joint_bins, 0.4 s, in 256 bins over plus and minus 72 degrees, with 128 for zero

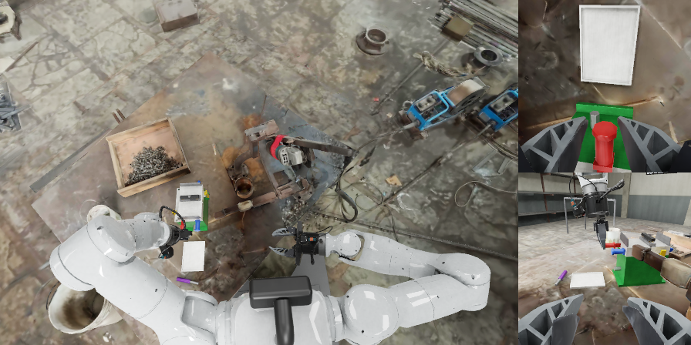R joints -17 -11 -31 -130 48 -20 15, 232 -20 200, 16 96 -25, 99 -16 0, 42. L joints 121 62 -64 -123 36 -10 13, 283 328 133, 13 -17 -98, -1 99 -17, 27. Camera 51 39 1213, 41 -2 -91, -5 -100 -1

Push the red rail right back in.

128 128 128 128 128 128 128 135 124 129 127 122 126 132 125 91
